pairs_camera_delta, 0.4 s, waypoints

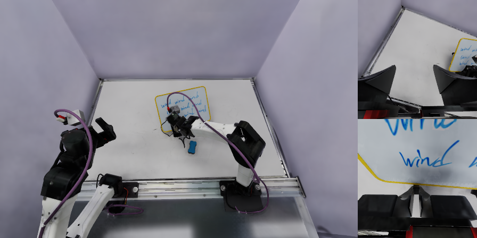R -11 74 898, -22 -1 98, 93 -29 21, 13. L -323 48 631, -24 -59 77, 93 -36 1, 93. Camera 853, 1 -52 -85

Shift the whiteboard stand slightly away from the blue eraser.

R: position x=+6 y=+20 z=+21 rotation rx=-2.3 ry=+0.7 rz=-0.5 grip=-13 | L: position x=+0 y=+0 z=+0
